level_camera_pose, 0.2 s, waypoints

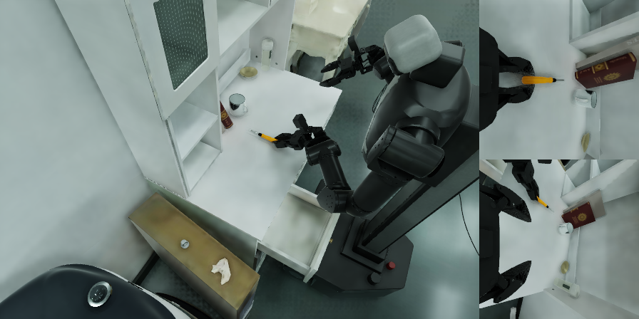R 374 902 1094, -79 59 18, 24 3 97, 92. L 172 1101 879, -70 57 42, 51 -1 86, 20. Camera 1118, 0 82 57, 100 0 0
R594725524421559518524503597092 L543775470430557542551499586020

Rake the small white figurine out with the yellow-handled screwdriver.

L543775470430557542551499586034
